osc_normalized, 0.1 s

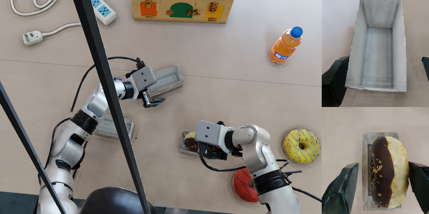R 273 -113 85, -3 59 -81, 100 4 -1, 56. L 408 48 41, 49 -63 -60, -80 -60 -2, 81. Camera 94 -48 917, 28 7 -96, 25 -97 0

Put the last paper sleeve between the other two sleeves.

[0.000, 0.000, 0.000, 0.000, 0.000, 0.000, -0.36, 0.000, 0.000, 0.000, 0.000, 0.000, 0.000, -0.99]
